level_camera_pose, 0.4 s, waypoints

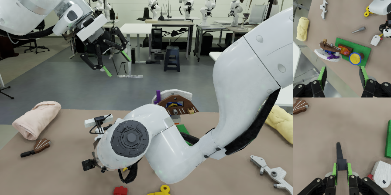R -148 488 500, -36 71 60, 87 1 50, 21. L -85 204 612, 60 80 -5, -74 53 -40, 70. Camera 541, 0 45 89, 100 0 0
R463622375464571560587501550021 L479551403560580495426553460070

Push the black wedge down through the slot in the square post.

R463618374464572560587501550000
